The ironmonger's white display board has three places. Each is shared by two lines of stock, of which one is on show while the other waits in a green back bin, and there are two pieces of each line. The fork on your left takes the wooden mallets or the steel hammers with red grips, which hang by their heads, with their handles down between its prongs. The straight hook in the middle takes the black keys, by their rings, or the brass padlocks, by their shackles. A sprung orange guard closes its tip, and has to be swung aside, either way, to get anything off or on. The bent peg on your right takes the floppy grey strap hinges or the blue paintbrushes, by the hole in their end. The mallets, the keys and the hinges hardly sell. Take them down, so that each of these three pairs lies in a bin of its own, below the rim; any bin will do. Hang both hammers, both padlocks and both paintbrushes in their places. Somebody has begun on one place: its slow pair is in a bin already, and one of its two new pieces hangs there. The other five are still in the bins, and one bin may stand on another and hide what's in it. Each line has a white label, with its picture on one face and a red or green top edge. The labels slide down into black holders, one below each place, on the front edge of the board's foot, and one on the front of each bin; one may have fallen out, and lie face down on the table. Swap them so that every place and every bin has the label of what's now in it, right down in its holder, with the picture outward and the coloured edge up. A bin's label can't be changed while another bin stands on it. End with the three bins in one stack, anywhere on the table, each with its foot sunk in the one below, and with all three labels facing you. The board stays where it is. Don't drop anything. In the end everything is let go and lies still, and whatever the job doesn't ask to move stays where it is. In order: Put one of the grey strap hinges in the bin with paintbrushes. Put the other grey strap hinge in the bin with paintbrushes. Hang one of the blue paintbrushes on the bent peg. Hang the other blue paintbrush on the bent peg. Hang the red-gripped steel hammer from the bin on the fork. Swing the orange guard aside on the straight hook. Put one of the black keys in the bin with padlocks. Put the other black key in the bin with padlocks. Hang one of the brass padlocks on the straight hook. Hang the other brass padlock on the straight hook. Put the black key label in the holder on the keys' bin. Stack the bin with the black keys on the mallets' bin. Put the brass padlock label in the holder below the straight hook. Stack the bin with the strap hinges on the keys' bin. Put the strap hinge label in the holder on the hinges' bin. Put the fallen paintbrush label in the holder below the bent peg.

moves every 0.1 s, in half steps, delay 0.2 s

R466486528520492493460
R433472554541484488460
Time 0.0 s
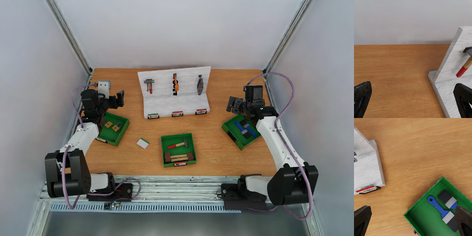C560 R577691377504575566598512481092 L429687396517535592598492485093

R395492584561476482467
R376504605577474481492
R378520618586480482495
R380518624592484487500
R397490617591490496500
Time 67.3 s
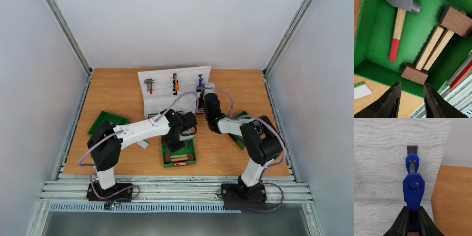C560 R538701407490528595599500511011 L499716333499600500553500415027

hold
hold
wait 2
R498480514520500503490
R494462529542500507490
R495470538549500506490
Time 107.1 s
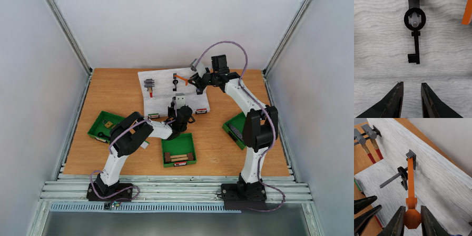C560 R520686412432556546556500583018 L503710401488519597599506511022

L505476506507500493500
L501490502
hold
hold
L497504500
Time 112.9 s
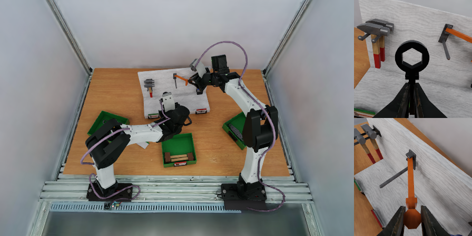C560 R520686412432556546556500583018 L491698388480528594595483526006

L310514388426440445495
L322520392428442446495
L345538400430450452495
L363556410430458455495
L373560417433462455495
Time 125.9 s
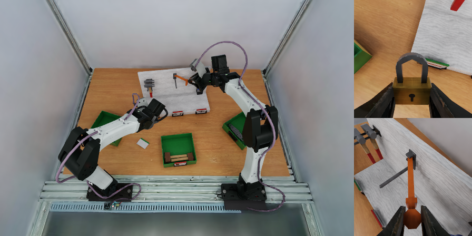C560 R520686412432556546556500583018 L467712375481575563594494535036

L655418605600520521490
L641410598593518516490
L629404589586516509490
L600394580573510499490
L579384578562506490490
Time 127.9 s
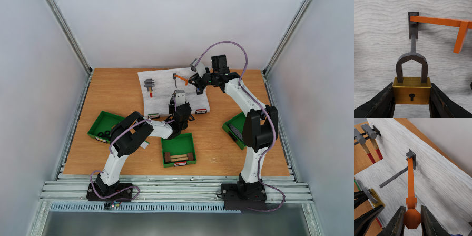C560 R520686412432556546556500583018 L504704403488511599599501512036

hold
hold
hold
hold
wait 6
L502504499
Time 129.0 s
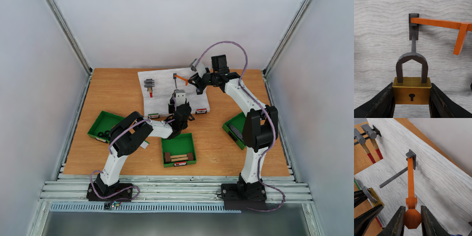C560 R520686412432556546556500583018 L503703403488511599599501512036

L502504499
L502504506504500502490
L502506513507500502490
L503508520505500504490
L500516527
L499516533
L496516535
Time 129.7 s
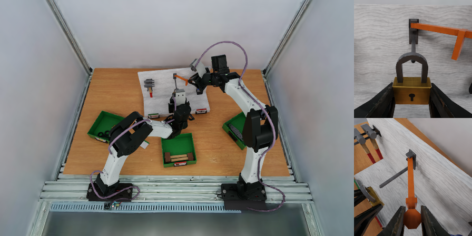C560 R520686412432556546556500583018 L504701403488509599599500512036

L495518531
L499520523
L503526518498502507490
L503528515498502507490
L503528515498502507490
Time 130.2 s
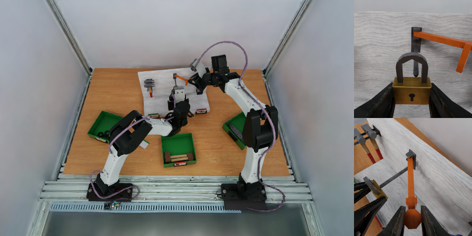C560 R520686412432556546556500583018 L503699406487508599599499513036

L503528515498502507490
L502526513
L500518510
L501504504
L501492502
L503488500
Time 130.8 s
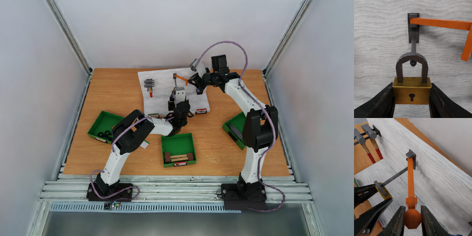C560 R520686412432556546556500583018 L503704408487510599599503512036

L502492499
L500496497
hold
hold
hold
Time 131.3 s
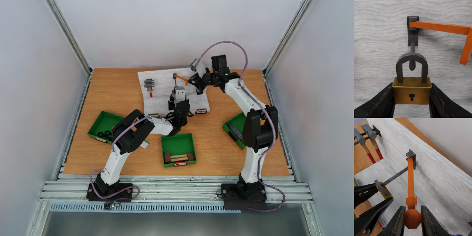C560 R520686412432556546556500583018 L503703408488509599599502512036

L499502513
L499504526498502501490
L498502538
L493508545
L492518543496500505490
L494524539495502506490
L498528528495502506490
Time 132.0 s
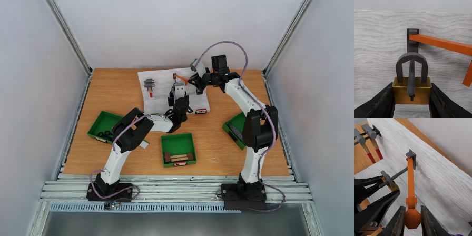C560 R520686412432556546556500583018 L503700413488506599599498513036

L498530521495502506490
L499526513495502506490
L500522507494502505490
L501518504495500504490
L499514506495500504490
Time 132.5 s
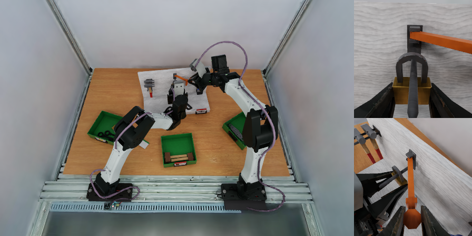C560 R520686412432556546556500583018 L502702417487507599599499513036

L499514506495500504490
L498516504495500504490
L498518504495500504490
L498516504
L500510503
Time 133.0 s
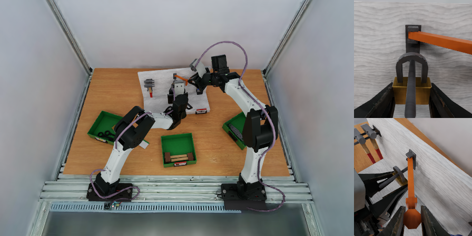C560 R520686412432556546556500583018 L502702418487507599599500513036

hold
L502496499
L502496499
L502496499
L500496500
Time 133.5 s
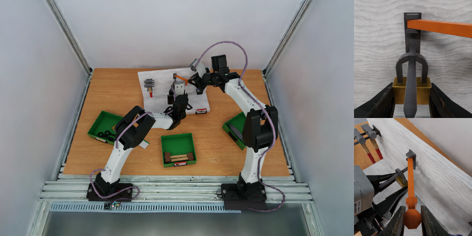C560 R520686412432556546556500583018 L502705418487509599599502513036

hold
L500496500
L500496500
hold
hold
L500496500500500500515
L500496500500500500515
L500496500500500500515
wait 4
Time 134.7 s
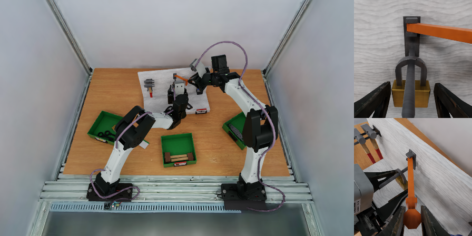C560 R520686412432556546556500583018 L502704418487508599599501513050

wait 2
L502506479
L505510459
L508512440
L509508424
L501486393496504501500
L484472369490506500500
L432470369471512504500
L395476386453516510500
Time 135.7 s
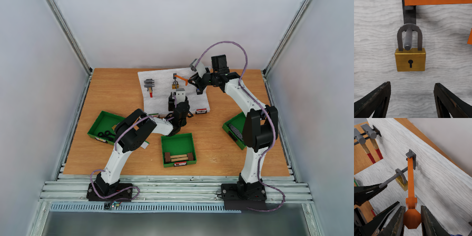C560 R520686412432556546556500583018 L503708407490512599599505510050

L367504406435524520500
L356538417421528528500
L357578419411534535500
L361606411402540539500
L366616404398544540500
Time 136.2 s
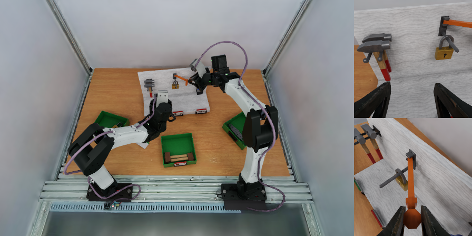C560 R520686412432556546556500583018 L482694390499532595600506498050

L367612399396548541500
L371604398397552538500
L379586402399554531500
L386566412404556525500
L389564415405558522500
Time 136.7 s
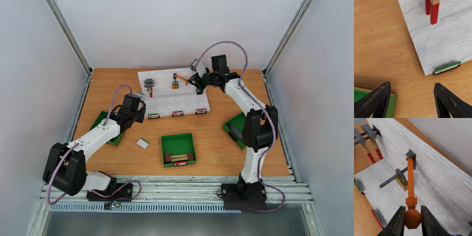C560 R520686412432556546556500583018 L452706379502575566596517477050

L398572421408556520500
L408572424411552518500
L433560438428546513500
L450546452441538508500
L470536465455530503500
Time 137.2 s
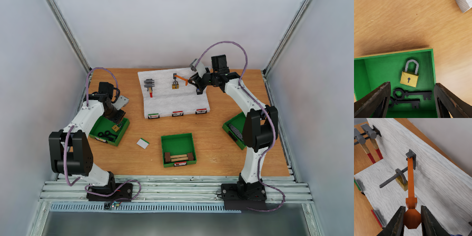C560 R520686412432556546556500583018 L428714373500597525586513451050

L478530476464524501500
L489524478474518502500
L495518476478512501500
L500514473481510501500
L500514476483508500500
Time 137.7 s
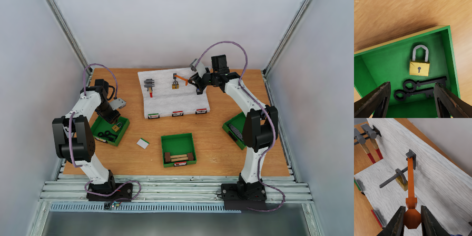C560 R520686412432556546556500583018 L421718372499600509579506439050

L499512478484506502500
L499514478486506501500
L500512480486504501500
L501508484490504500500
L500504490493502500500
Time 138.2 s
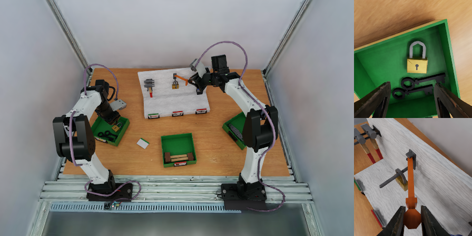C560 R520686412432556546556500583018 L421719370499600505578504437050

hold
hold
hold
hold
hold
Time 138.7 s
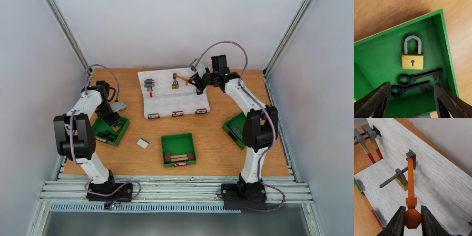C560 R520686412432556546556500583018 L421720369499600500577501436050

L499526513507500500500
L499550523510500500500
L499570518510500500500
L499586508
L499578498502500499500
L500564500
L500550500502500499500
L501544494
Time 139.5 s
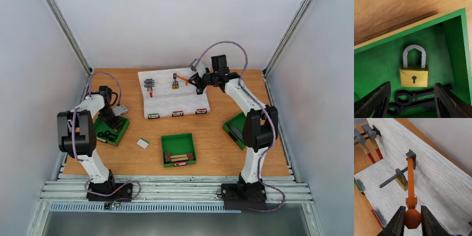C560 R520686412432556546556500583018 L421731370499600501577502436050

L500534490499500498500
L501526487
L501518487
L502516489
L501516487
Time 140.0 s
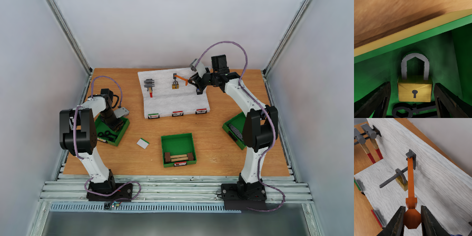C560 R520686412432556546556500583018 L421735370499600501577502436050

L502514489
L501514487
L500512490
L499506496
hold
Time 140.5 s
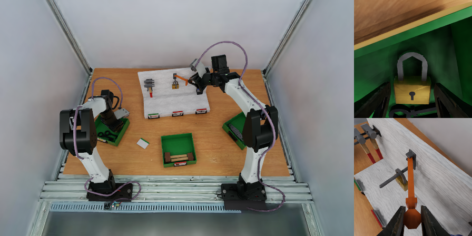C560 R520686412432556546556500583018 L421737368499600500577501436050

hold
L500502500500500500460
L501502502500500500460
L498502501501500502463
L498502501501500502465
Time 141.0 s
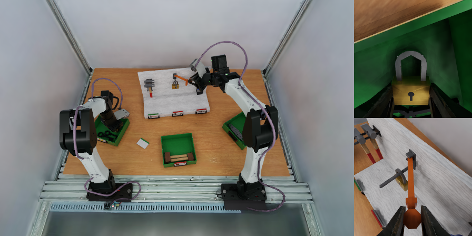C560 R520686412432556546556500583018 L421737368500600500577500436037

L498502501501500502465
L498502501501500502465
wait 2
L498470501
L497438500
L500406500
L502374503
L543356525526492496490
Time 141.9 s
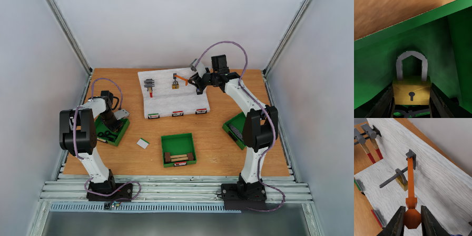C560 R520686412432556546556500583018 L421736368500600499577500436036

L584356533546482489490
L622372535560474481490
L648386541570470474490
L650408549574464469490
L645418563580458467490
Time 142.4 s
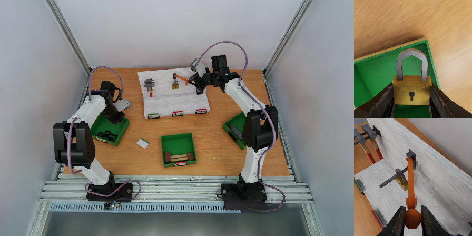C560 R520686412432556546556500583018 L431716372501598520579511440036

L640420576584456466490
L637416586590452464490
L636412592595450463490
L635408594599450460490
L634414596603450457490
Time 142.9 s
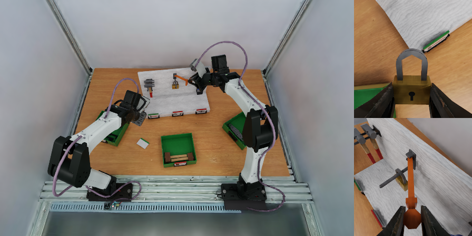C560 R520686412432556546556500583018 L460711376508583555588519457036

L630426594601448456490
L628434587600448454490
L627428583604450452490
L616420574602454450490
L609408569598456448490
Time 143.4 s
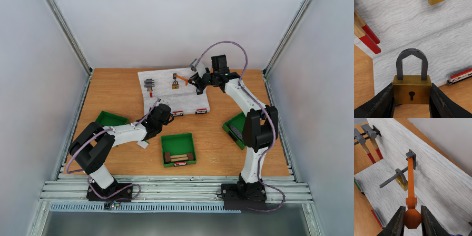C560 R520686412432556546556500583018 L486713387503550587595524482036

L580388566584464449490
L554380560571470451490
L524384550551478461490
L510400547536486469490
L505424534525490477490
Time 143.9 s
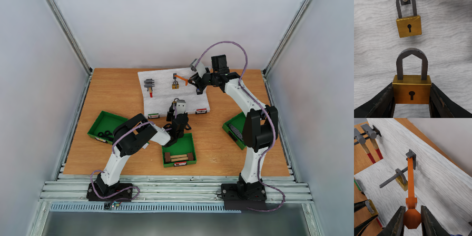C560 R520686412432556546556500583018 L503714398493513599599514505036

L503440525519494481490
L508450514514496485490
L513454511512498486490
L513454511512498486490
L514454509512498486490
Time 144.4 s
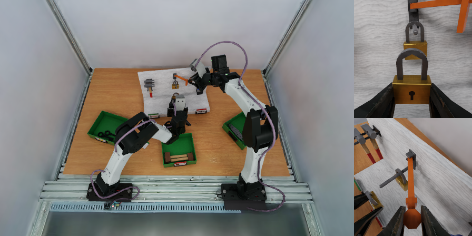C560 R520686412432556546556500583018 L502709402490505599599507510036

L511458509512498486490
L508470504507498490490
L504486499504498495490
hold
L503500498
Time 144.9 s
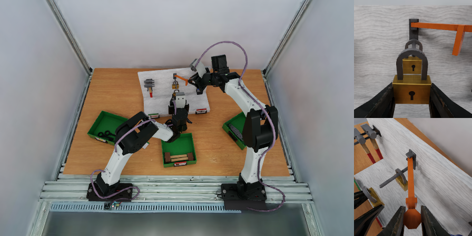C560 R520686412432556546556500583018 L503703403488501599599501512036

L505500496
L506500498
L504500499
hold
hold
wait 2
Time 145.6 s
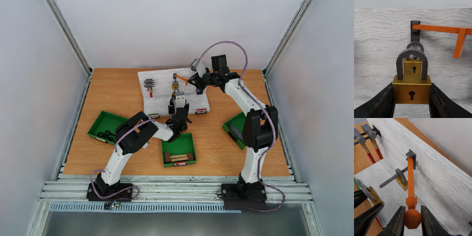C560 R520686412432556546556500583018 L503703403487500599599500513036

L502512506494502502490
L504520512488502501490
L504518519491502501490
L502512523493504500490
L497506527
L491504529495502504490
L490506524
L492508516497500502490
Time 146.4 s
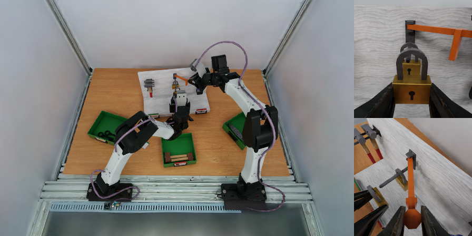C560 R520686412432556546556500583018 L505702405488502599599500512036

L494512509
L496512508
L495514506
L495512506
L495512506
L495510506
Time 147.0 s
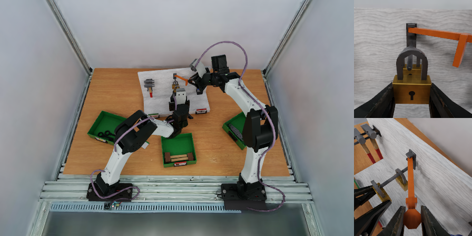C560 R520686412432556546556500583018 L504702407488503599599500512036

L495508504
hold
hold
hold
hold
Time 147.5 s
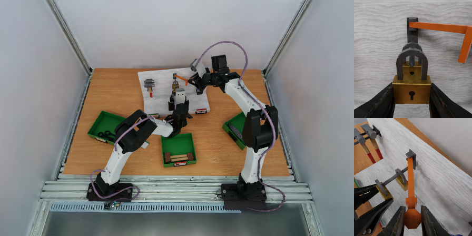C560 R520686412432556546556500583018 L503703408488504599599501512036

L500496510506500501490
L500494520508502501490
L498496528511500502490
L497494530511500502490
L498492524510500500490
L499496516507500500490
L501496509
L501496504
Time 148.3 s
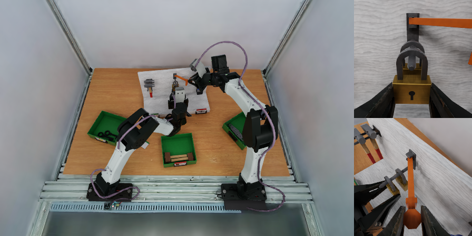C560 R520686412432556546556500583018 L503705412488501599599500512036

L500498503
L500496503
hold
hold
hold
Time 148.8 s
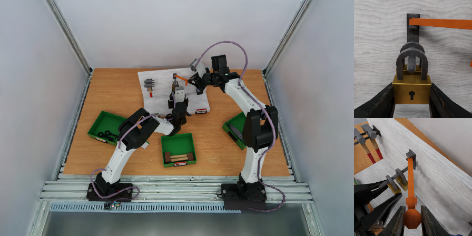C560 R520686412432556546556500583018 L503705413488500599599499512036

hold
hold
hold
hold
L502498499500500500515
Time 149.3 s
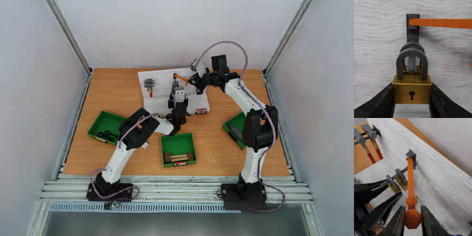C560 R520686412432556546556500583018 L503705413488499599599501512036

L502498499500500500515
L502498499500500500515
hold
L500508497
L500508497
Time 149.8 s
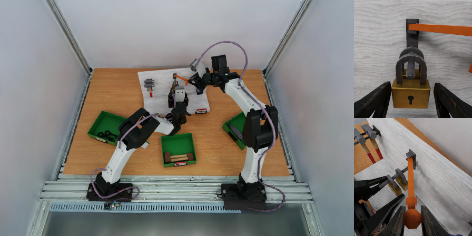C560 R520686412432556546556500583018 L503704414488498599599500512050

L500508497
L499508498
L499508498
R492500489498512497500 L503510480
R484502477493524493500 L506514461
R475502469490538490500 L509516441
R474490464490546490500 L507512428
R480478473495548494500 L498498415498500497500
R489474481498546497500 L480482408498498494500
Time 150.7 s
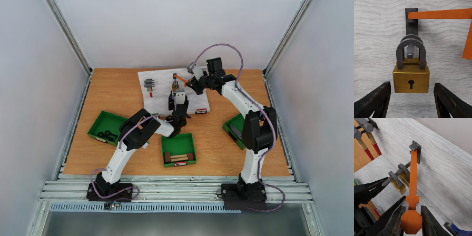C560 R517690409438562549563501578018 L504708410489500599599503511050

R494474485500544500500 L467468403497496490500
R500472490501534502500 L472456431502496486500
R493472488504532502500 L462464438495498486500
R489470485505532504500 L446482440486498491500
R480470480505534504500 L427498430476500495500
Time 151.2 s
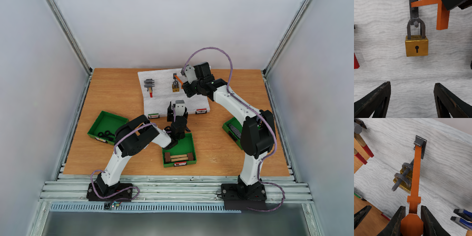C560 R513691406455567558579500562018 L502709394491505600599506508050

R484468482506526505500 L446496446481500494500
R483468483506526508500 L443502452476502495500
R484468485507528510500 L437518454470504500500
R478468484509532509500 L421530449464506504500
R474468484510532510500 L409524453461506504500
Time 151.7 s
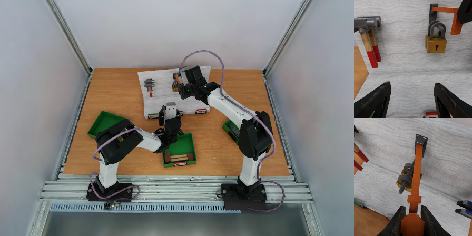C560 R510691404466568565588498548018 L492706385492515599600505507050

R469470485511530509500 L402526460460506502500
R474470492510528510500 L410534461459506505500
R475472496510524510500 L410542461456506507500
R473474497510522510500 L410546461451508508500
R472474498510518510500 L414546464456508507500
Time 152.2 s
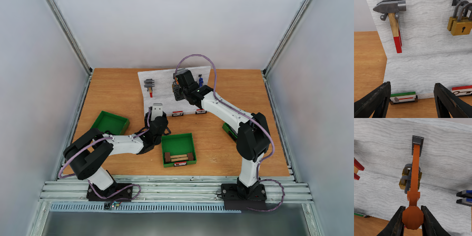C560 R508690402478566572595497531018 L477706379497534594600506501050

R473474500509512509500 L410544464454508509500
R476474500507506510500 L411546463451512508500
R478472501507502510500 L421546466455512510500
R477472499506498508500 L419542467453514510500
R477472499506498508500 L423538469453518510500
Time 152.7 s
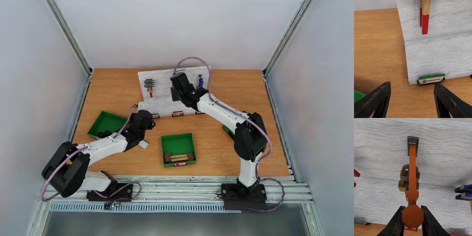C560 R507690401485564576598497522018 L460709377498554584600508498050

R477472499506498508500 L431530473459516508500
R477476499506498508500 L431514481461518504500
R482482499504498505500 L437508484461520504500
R489492498 L442504488464518501500
R494496499 L437508489462518503500
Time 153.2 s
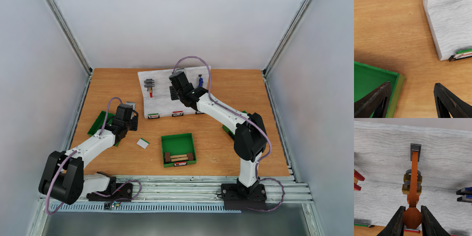C560 R505687402484562577598499521018 L443715373498574567599510492050

L437520484458520503500
R500504500 L439522485458518503500
R500504500 L436520487458518503500
R499504498 L433518487457520502500
R499504498 L439516488461518501500
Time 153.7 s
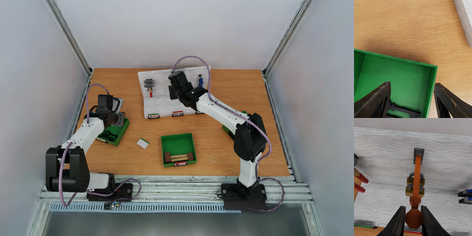C560 R504686402483561578598500521018 L428715374499586551598510485050

L433516487458518501500
L434516484457518502500
L439514485458516501500
L438514483458514501500
L449514478461514501500
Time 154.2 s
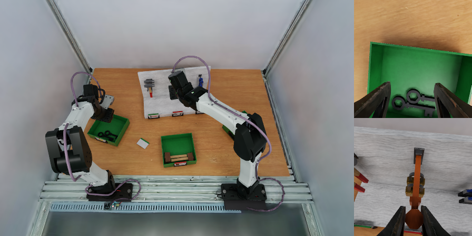C560 R504686402483561578598500521018 L413717376500595531597508477050

L453512480464514499500
L464510477470510500500
L470508475473508500500
L474506477477506502500
L475504479477506502500
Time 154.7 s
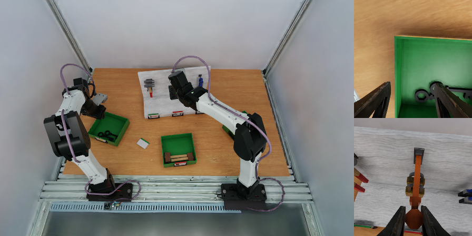C560 R504686402483561578598500521018 L403719378501599515595504470050

L474506482480504503500
L480506480481502501500
L482506479481502501500
L480504480482502503500
L478504484484502502500
